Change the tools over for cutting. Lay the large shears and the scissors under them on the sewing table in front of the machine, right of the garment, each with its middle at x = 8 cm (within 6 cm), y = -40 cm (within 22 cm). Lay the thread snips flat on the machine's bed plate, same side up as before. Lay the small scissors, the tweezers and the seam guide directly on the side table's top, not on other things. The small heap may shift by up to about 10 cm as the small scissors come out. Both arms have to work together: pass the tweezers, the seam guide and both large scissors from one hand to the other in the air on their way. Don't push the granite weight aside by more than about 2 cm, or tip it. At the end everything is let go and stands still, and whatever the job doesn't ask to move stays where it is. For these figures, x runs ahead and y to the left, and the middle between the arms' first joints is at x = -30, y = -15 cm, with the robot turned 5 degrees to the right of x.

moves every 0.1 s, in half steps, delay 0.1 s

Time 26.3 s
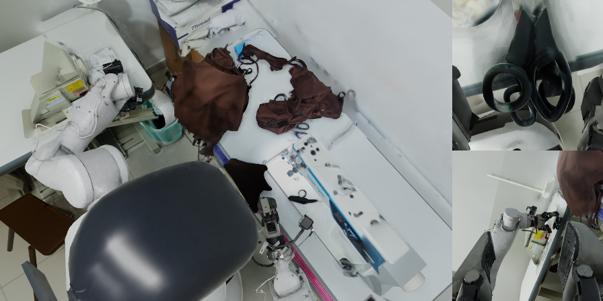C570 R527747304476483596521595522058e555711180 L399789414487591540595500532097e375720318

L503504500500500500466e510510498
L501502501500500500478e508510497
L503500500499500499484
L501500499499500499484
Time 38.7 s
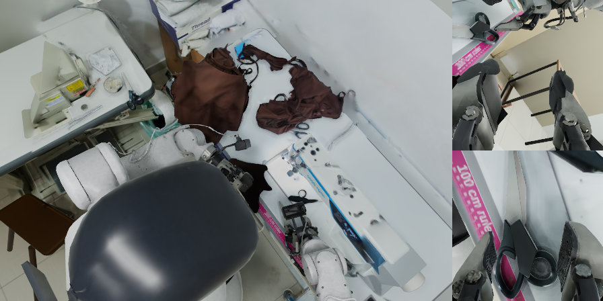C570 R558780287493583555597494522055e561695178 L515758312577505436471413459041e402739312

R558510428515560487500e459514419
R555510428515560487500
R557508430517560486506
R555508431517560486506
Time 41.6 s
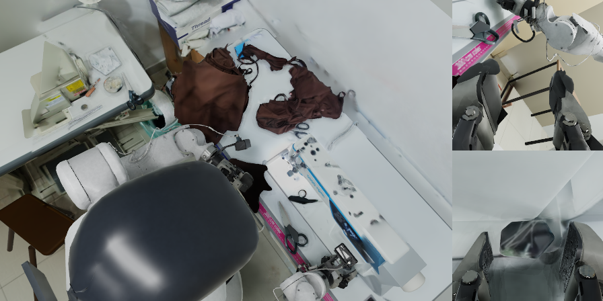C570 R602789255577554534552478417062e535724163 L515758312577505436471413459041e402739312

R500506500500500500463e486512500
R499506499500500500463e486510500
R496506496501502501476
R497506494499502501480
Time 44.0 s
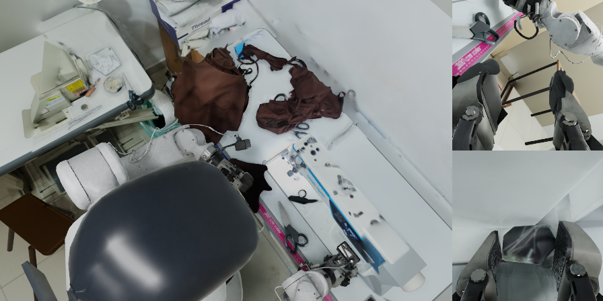C570 R602786256577554534552479417046e533726163 L515758312577505436471413459041e402739312

R504492501
R504494501
R504494501
R504494501
R501494501
R501496501
hold
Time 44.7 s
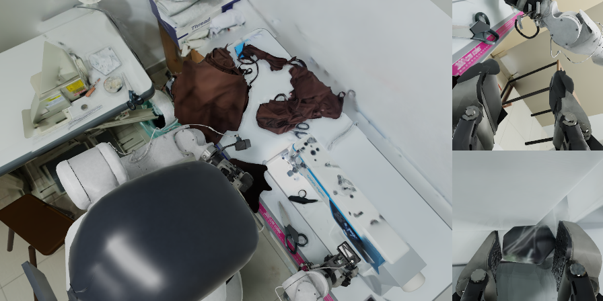C570 R602785256577554534552478417046e533726162 L515758312577505436471413459041e402739312

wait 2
R489494497
R479488496
R450478494500498500490
R429470490500494500490e471492467
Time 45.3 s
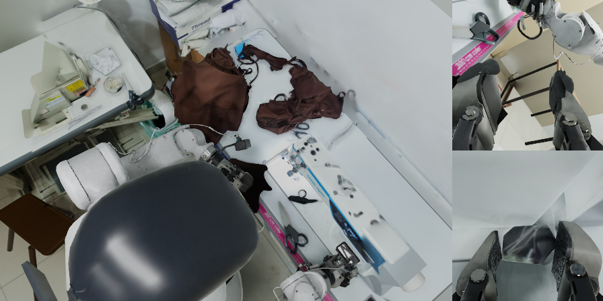C570 R600782255578553534551478417046e532725160 L515758312577505436471413459041e402739312

R405464509501476493490e464486454
R396460522504462487490
R385460536504450484490
R381460543502444480490
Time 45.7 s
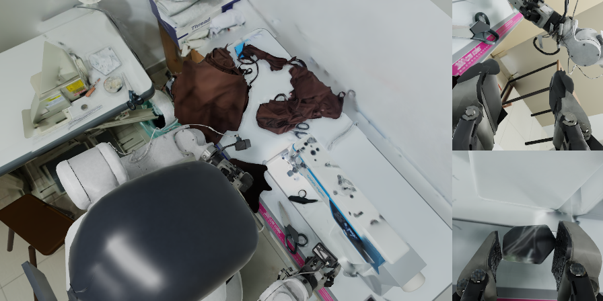C570 R582773259573545551565475428046e528720152 L515758312577505436471413459041e402739312

R385466553502442480490e487476473
R394472561504444482490e488492486
R409478562505450483490
R415482568504452482490
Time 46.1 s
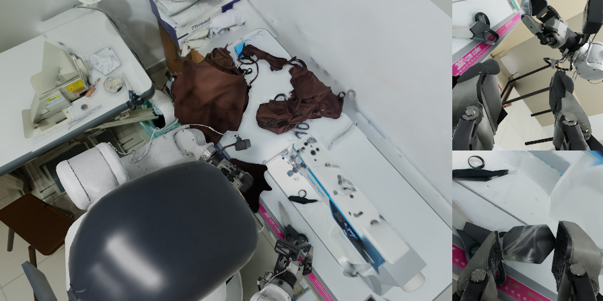C570 R559765272552533579584464460046e527716148 L515758312577505436471413459041e402739312

R421484576505450480490
R420482586505448480490
R421482591507448479490
R418480596508446477490
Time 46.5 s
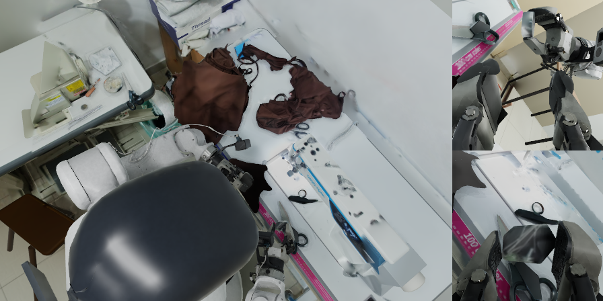C570 R543762286526526593588453488046e529719152 L515758312577505436471413459041e402739312

R429484585507454481490
R442484575507460484490e507540559
R458490552504472490490e502530544
R478490534503486494490
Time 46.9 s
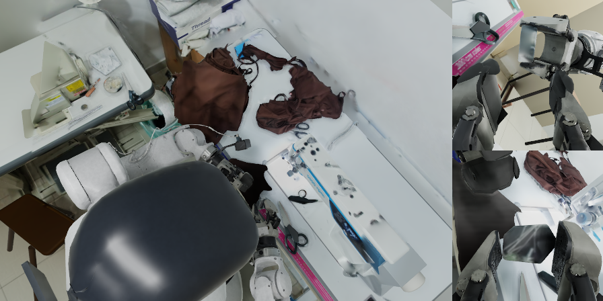C570 R525759304492520598578441518046e531728164 L515758312577505436471413459041e402739312

R489496517501494496490
R494498506
hold
hold
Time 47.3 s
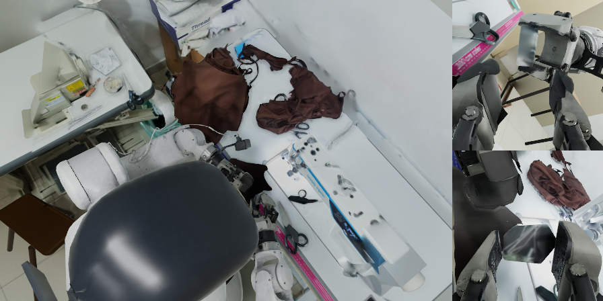C570 R524758307488519597576438521046e532730167 L515758312577505436471413459041e402739312

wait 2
L507500493503500500500
L515502487
L529498475
L536500471499502499500
L535500470
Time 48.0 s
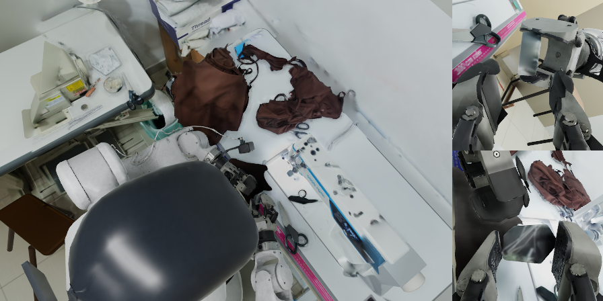C570 R523758307488519597576438521046e532730167 L518759309577506436472414458041e404740311

L532500473
L522498480
L515498487
L508500494500500500460
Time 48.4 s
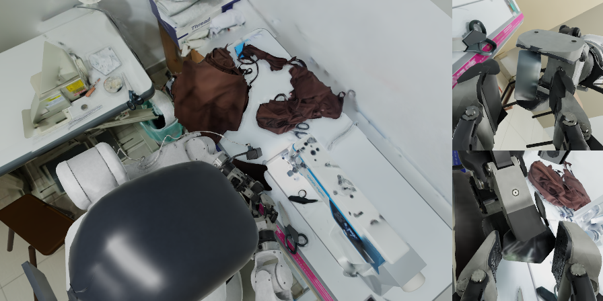C570 R523758307488519597576439521046e532730167 L524759304576505435471414459041e408741309

L504500496500500500460
L501500499500500500474
L501498496500502500482
L501498496500502500482
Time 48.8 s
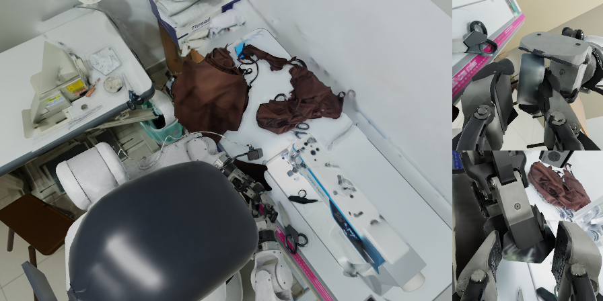C570 R523758307488519597576439521046e532730167 L525759304576506435471414458019e409741308

L500498497500500500482
hold
hold
hold
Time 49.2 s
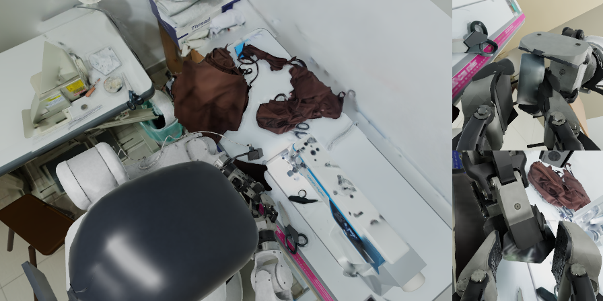C570 R523758307488519597576439521046e532730167 L525759304576506435471414458019e409741308

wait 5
R500500500500500500520
R500500500500500500520
R500500500500500500515
R497504497 L503494500
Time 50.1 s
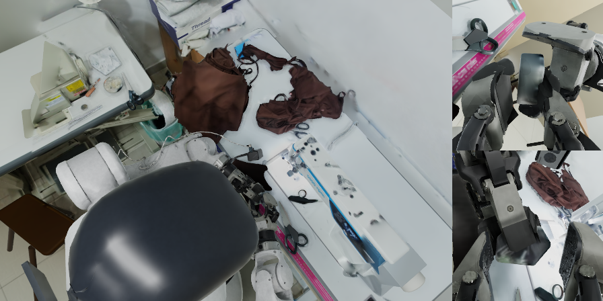C570 R524757307489518598576438521061e532730167 L525760303576506435472414458019e409741308

R497502486 L503494500
R500500475 L503494500
R505496457499498504500 L490500510
R509488448500498506500 L478504520
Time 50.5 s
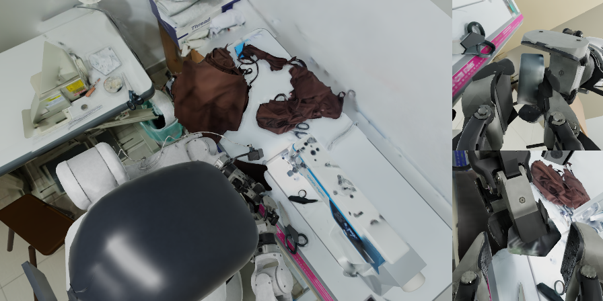C570 R523757304488519597576439522064e532728164 L525758303576505435470414459019e408741309

R509490462499498518500 L453506546501498504490
R504492482499496533500 L435504565503494508490
R506490494499496535500 L421502588509484517490
R508494497499496535500 L416498602513478524490
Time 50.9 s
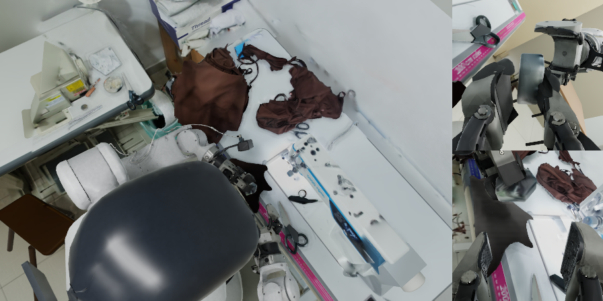C570 R524755298482517597585454524064e533723160 L516758313578508438475413457019e401738312

R509492503502496538500 L413496608513476527490
R510492507501496542500 L411496609513476527490
R509490508501494548500 L411496609515476528490
R510488510501494551500 L411494609515476528490
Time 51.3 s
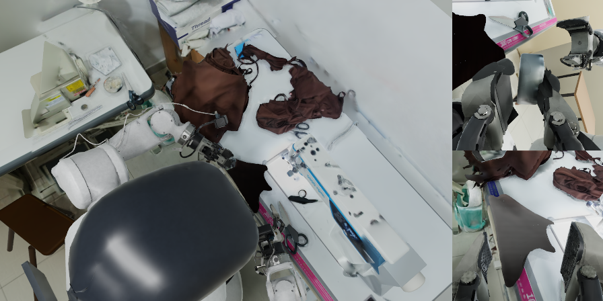C570 R524754298473510596594483528064e533725161 L499756335584527453498415448019e386730315

R510488513500496555500 L410494605513476527490
R509488514501496557500 L407498602513476527490
R510490513500494555500 L406500598513476527490
R510492513500494555500 L403502595513474527490e453448502
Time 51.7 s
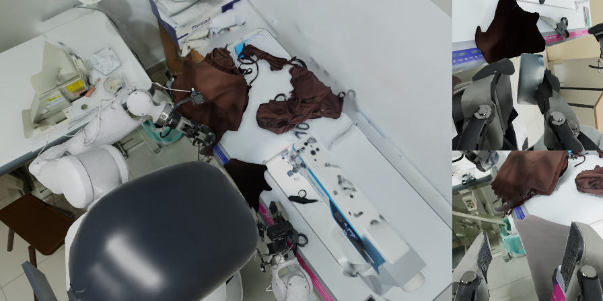C570 R525752300467499595593518532064e533728165 L483755353584544469520421443019e376722316

R507492513501494557500e491522527 L397504592513474527490e456448499
R504494513500492558500e492520526 L391506587512476528490
R509492511498494557500 L386510587513474529490
R507492513500494555500 L383512584513474529490
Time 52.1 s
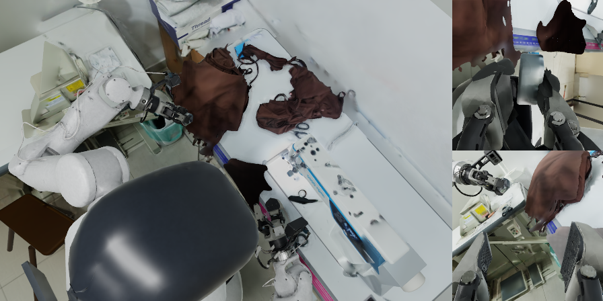C570 R527750303466483592571560537064e532732171 L461755374577563491547433442019e368712315

R503494511501494551500 L380514579512474528490
R503496508499494547500 L377516573512474525490
R503496506499496530496 L378516566512474525490e477466486
R501498504500498517500 L379518562512476525490e479466490
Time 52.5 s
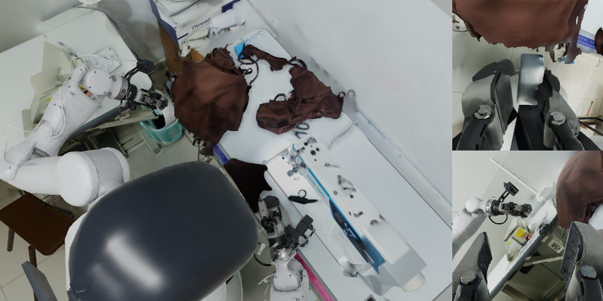C570 R528749305470472591544581539064e532733175 L437758390564576511568449447019e364707312

R500498503500498508500 L385520556509478525490
R501500501 L389520551509478522490
R503498500 L385524550510476524490
L376528547510474527490
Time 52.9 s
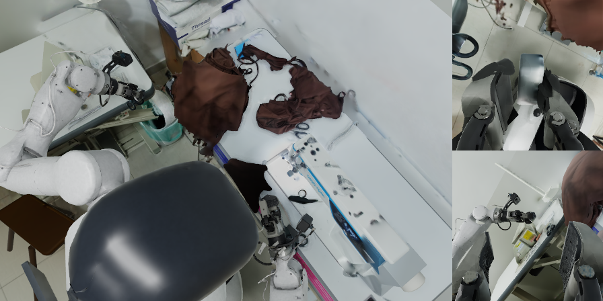C570 R528749305471470591539583540061e533734176 L415762401548584526583466456019e361703310

L368534539510474527490
L362540536510472527490
L372544526510474524490
Re490506499 L389546518507478521490
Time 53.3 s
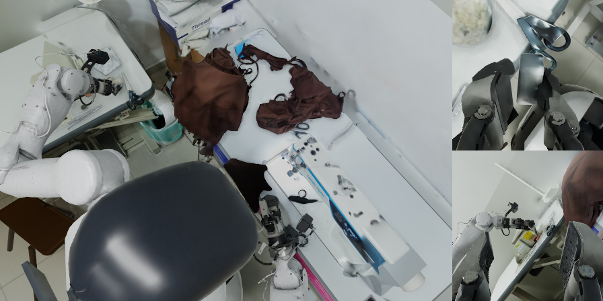C570 R528749305471470591539583540061e533734176 L389769410526588541595486471019e360702307

Re487506499 L403552512505482518490
L415552513505484515490
L442560511503490508490
L463568509501496504490
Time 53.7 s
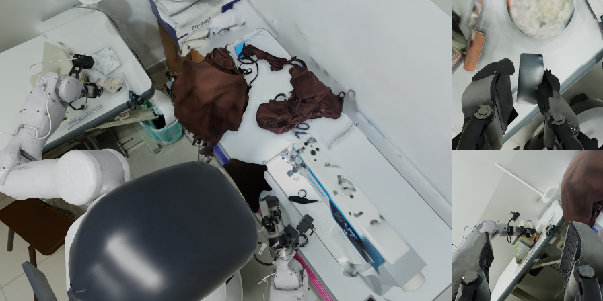C570 R528749305471470591539583540061e532734176 L371779413510588547598498482019e360703307

L482554505
L490536502
L494522503
L496518501
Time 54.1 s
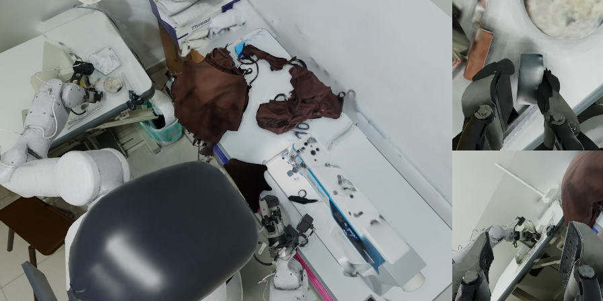C570 R528749305471470591539583540061e531734176 L368789414509588548599499483019e362706309

L496510501
L496502501
L493502499
L493502499
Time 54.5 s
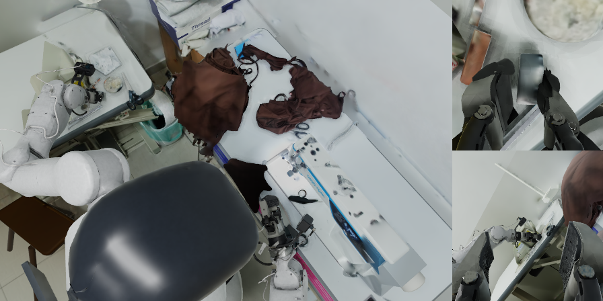C570 R528749305471470591539583540061e531734176 L368791414509587548599499483019e363707310

L494502497
L494502497
L496502499
L496502499
L496502499
L497502497
hold
L499502499499500501515
L497502497499500501515
L499500499500500500511
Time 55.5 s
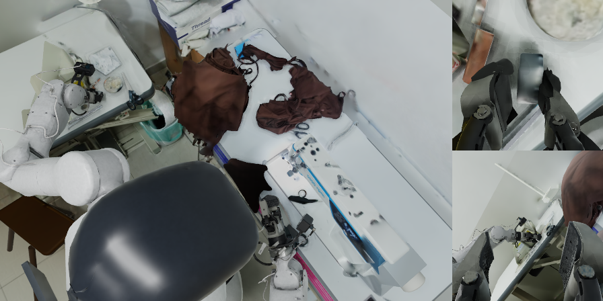C570 R528749305471470591539583540061e531734176 L367791414508588547599500483025e363707310

L503494503
L503482503
L503474503
L503456503500498500500
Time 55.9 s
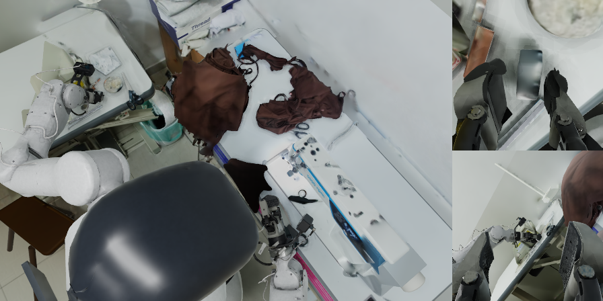C570 R528749305471470591539583540061e531734176 L367790413508588547599500483031e363706310

L504440501
L528448499503484500511
L551464493504468501511
L587482487504458499522
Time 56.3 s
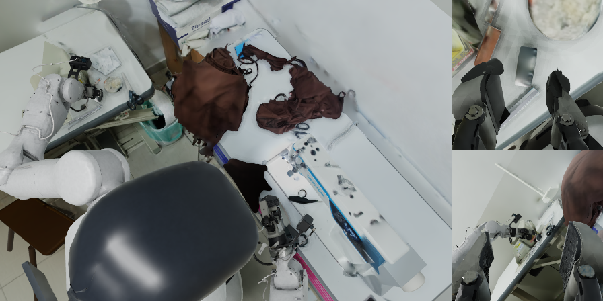C570 R528749305471470591539583540061e531734176 L369780413502588548600501494038e362705307

L607490487504450499517
L620496485503448497525
L620494488506448497518
L612492491506456497522
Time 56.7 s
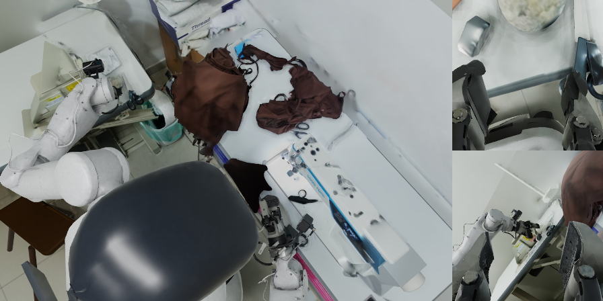C570 R528749305471470591539583540061e531734176 L384779410484587547596502529062e365712307

L600494491503462497514e653642497
L583500491503466491511e658628486
L573500493503470491506e640592493
L552500498503484491500e583548500
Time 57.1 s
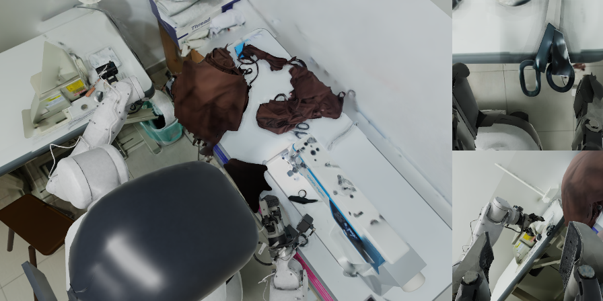C570 R528749305471470591539583540061e531734176 L400778408468585542583503556086e386731309

L528498502501498493500
L503496503
L501496501
L500496503
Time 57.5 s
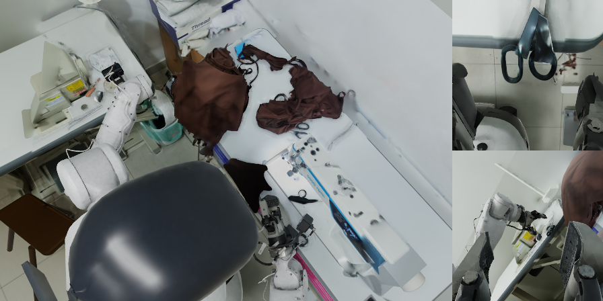C570 R528749305471470591539583540061e531734176 L405778407469586541580500559088e395736309

L500498503
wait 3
L499510504
L497522506500498500500
L496540504500494500500e554524488
L496550507501494501500e570528485
L501554504499494499500
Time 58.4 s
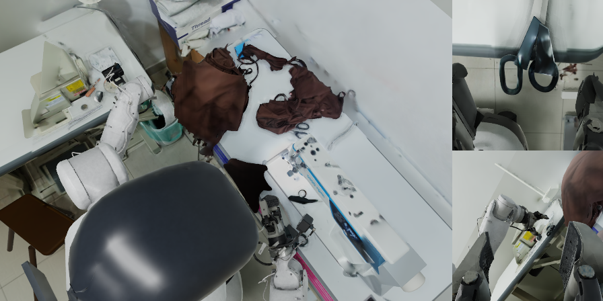C570 R528749305471470591539583540061e531734176 L404783410468584543580500560088e400739308

L497550506499494499500
L499540501e554514491
L501534496e559514488
L507526496
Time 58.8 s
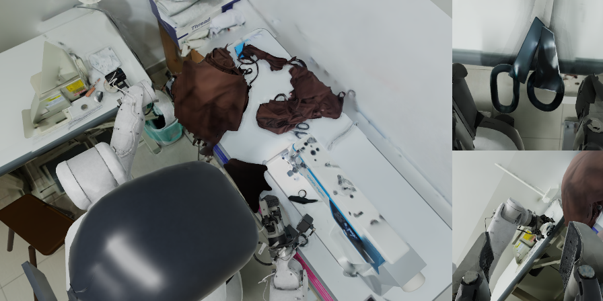C570 R528749305471470591539583540061e531734176 L403791411466584542578500562088e410742306

L500518497
L500510497500500500465e524504495
L501506496500500500465e523504494
L504504499499500499477
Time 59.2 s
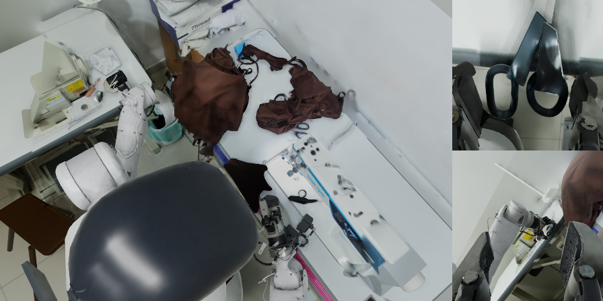C570 R528749305471470591539583540061e531734176 L403794411466584542578500563077e415743305

L503502497499500499481
L503502497500500500481
L500502497500500500481
L500502497
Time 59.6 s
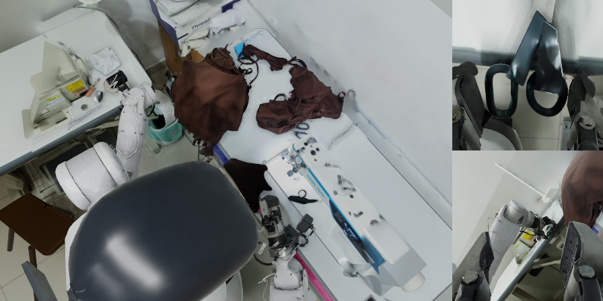C570 R528749305471470591539583540061e531734176 L403794411467585542578500563073e416743305

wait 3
L501488499
L503476497
L503448500
L503428503503502503490e523502502
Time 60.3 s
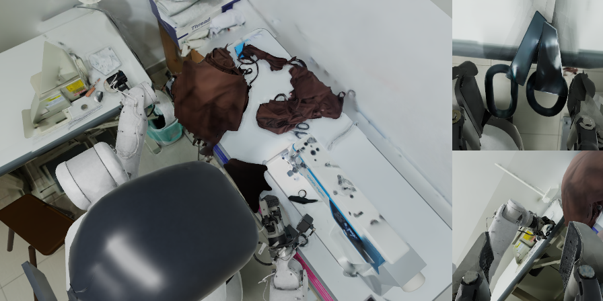C570 R528749305471470591539583540061e531734176 L404791409468586540578500563073e416743305

L511424505507514504490e525504491
L528430502508522497490
L535432498511538503490
L547434498517552505490
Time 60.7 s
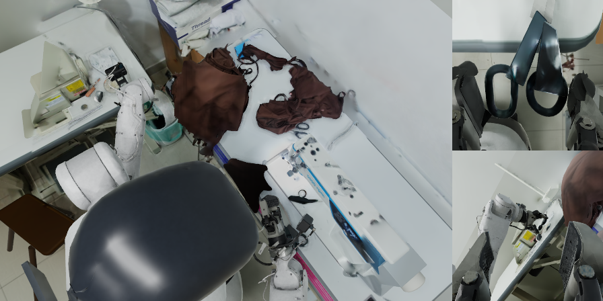C570 R528749305471470591539583540061e531734176 L407779409471584545583499555073e418743303

L558442489517558503490
L558442486517560503490
L565448476518560498490
L572454466518560493490
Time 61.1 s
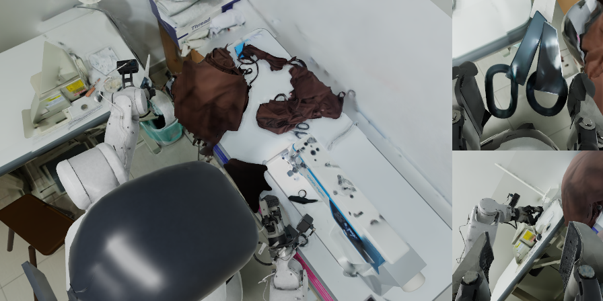C570 R528749305471470591539583540061e531734176 L422766406498577564599495509073e408742292

L570464456517554488490
L569468455515550484490
L577474446515550479490
L578478442515550476490
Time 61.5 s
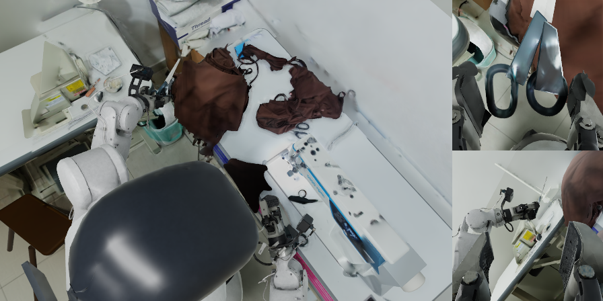C570 R528749305471470591539583540061e531734176 L439758397535567566593484467073e401738281

L584486431508548472490e461472463
L588486423505546469490e460474475
L592492411498546468490
L593494406489542465490
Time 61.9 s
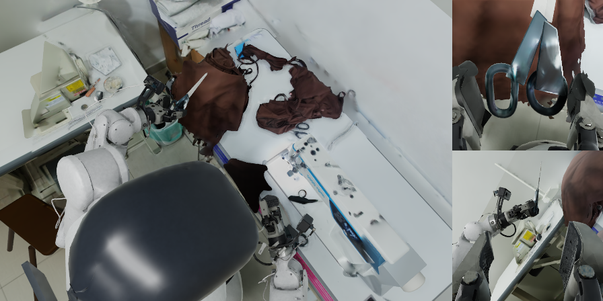C570 R528749305471470591539583540061e531734176 L458754381570550550569468435073e395733274

L583494411484534468490
L575496414483530472490e482490499
L573496410478528474490e480490500
L573498407473526474490
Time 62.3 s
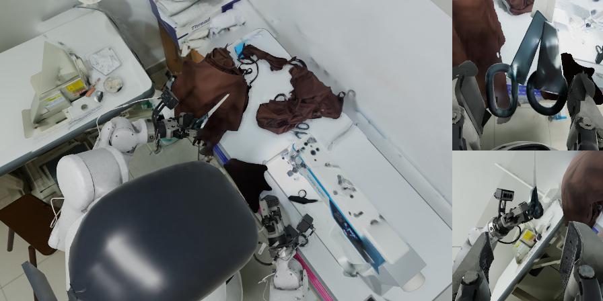C570 R528749305471470591539583540061e531734176 L474752365589537528545449426073e393731272

L576496401468526472490
L575496397466524472490
L576498393461524474490
L576496390457524472490e503502503
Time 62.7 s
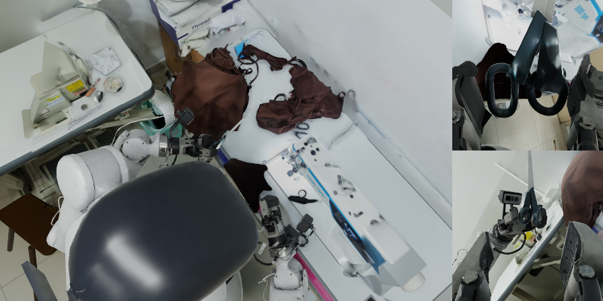C570 R528749305471470591539583540061e531734176 L491751341598519501516424437073e393731271

L579496390457522472490e504506507
L577498388459524474490
L569496400463522475490
L562496413467518477490
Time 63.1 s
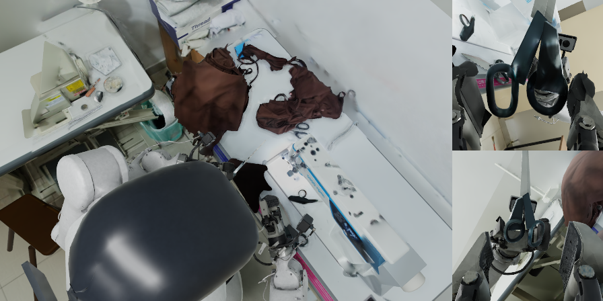C570 R528749305471470591539583540061e531734176 L506750319598497482491407463073e395732271

L543498441477512483490
L528498463487508490490e502508516
L512496484496504496490e493504516
L504500493
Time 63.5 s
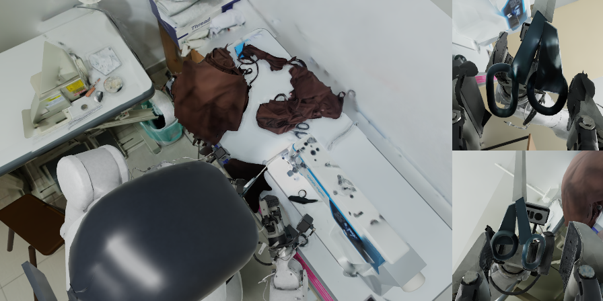C570 R528749305471470591539583540061e531734176 L513750309596484477479405478073e399734272

hold
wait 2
R495494514
R489486526
R482474539504500499494
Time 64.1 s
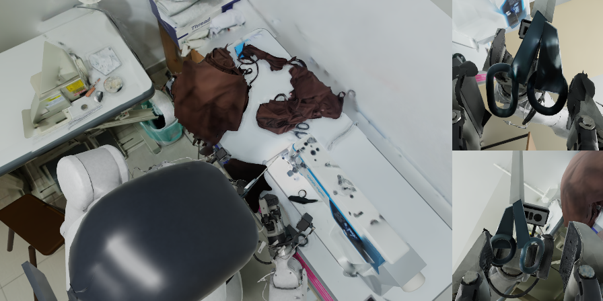C570 R528749307471470591539583539061e531735177 L514750308596484475478405479073e399734273

R478472546504500496494
R478472548504500496494
R480472547
R485480536
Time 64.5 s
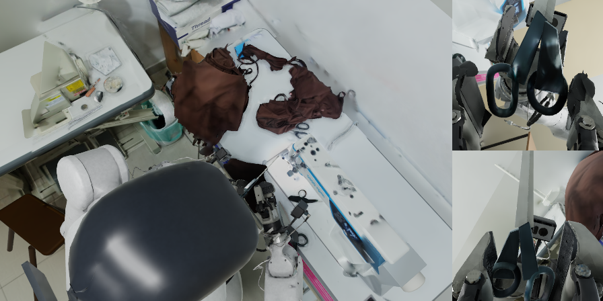C570 R524744315471469591541582541055e530737182 L514750308596484475478405479073e399734273

R491486524
R497494511501500499460e490508510
R500498503501500499460e490506504
R503502500501500501461
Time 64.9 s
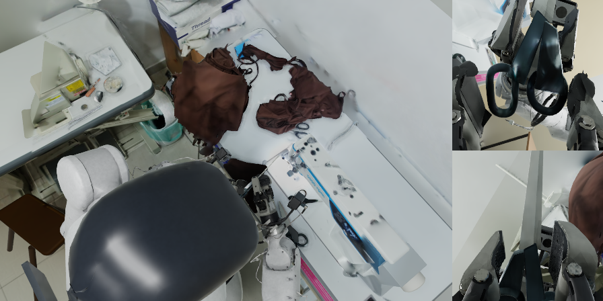C570 R521741320470469590541581542032e529739186 L514750308596484475478405479073e399734273

R503504500499500501476
R503502500499500501476
R501502499500500500476
hold
